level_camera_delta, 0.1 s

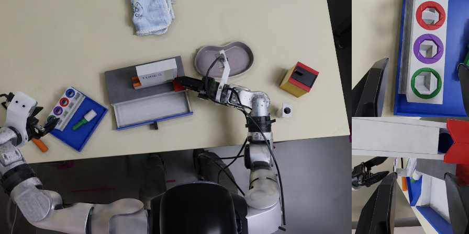R 11 823 223, -93 18 31, 22 97 10, 34. L -347 836 134, 34 78 52, 85 -1 -53, 52. Camera 921, 0 99 15, 100 0 0

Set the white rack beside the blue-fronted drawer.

R500500500500500500501 L497498498500502502500
